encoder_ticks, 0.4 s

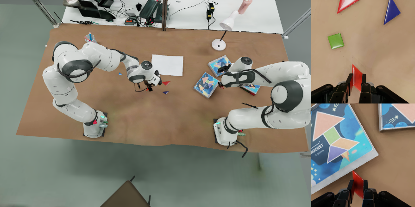R joints 4 -11 0 -168 -1 156 -20, 333 -504 77, -1 0 -100, 44 -90 -1, 19. L joints -25 21 -30 -134 22 150 -2, 289 105 49, 0 -1 -100, -93 -35 1, 19. Camera -209 18 1172, 31 2 -95, 6 -100 0
2095,1923,2052,142,2037,3819,1817,19,1763,2282,1706,522,2294,3750,2026,19

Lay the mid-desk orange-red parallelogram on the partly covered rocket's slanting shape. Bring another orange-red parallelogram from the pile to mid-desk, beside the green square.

1980,1965,1929,194,1996,3812,1685,0,1692,2358,1720,611,2341,3718,1986,0
